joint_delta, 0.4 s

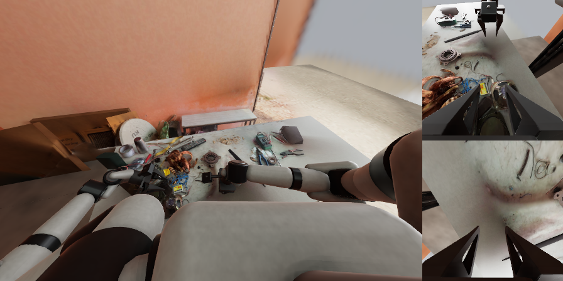R joints -28 31 -77 -119 -22 76 -48, 327 -4 92, 0 9 -100, 100 0 0, 49. L joints 44 69 32 -113 29 -20 -83, 318 271 144, 0 -84 -54, -100 0 0, 46. Torso joints 689. Base. Camera 63 60 691, 70 0 -72, 0 -100 1

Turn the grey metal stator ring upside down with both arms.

R500500500500500500500501 L500500500500500500500501 B519506493
